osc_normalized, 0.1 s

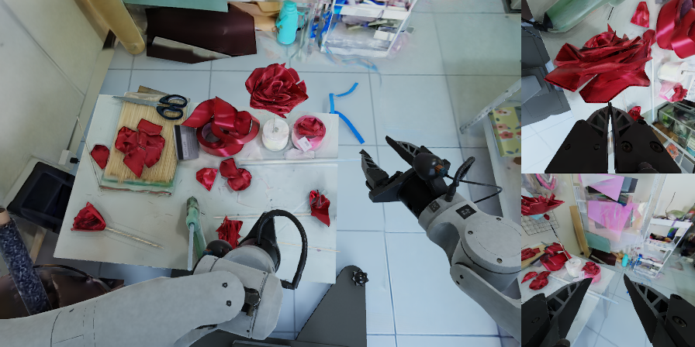R 540 -155 153, 78 44 -45, 49 -87 0, 59. L 351 33 76, 38 -15 -91, 91 -12 40, 2. Camera 269 41 734, 32 3 -95, 11 -99 1

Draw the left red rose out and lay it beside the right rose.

[0.001, 0.001, 0.002, 0.000, 0.000, 0.000, -0.47, -0.014, 0.001, -0.049, -0.018, 0.036, 0.030, 1.00]
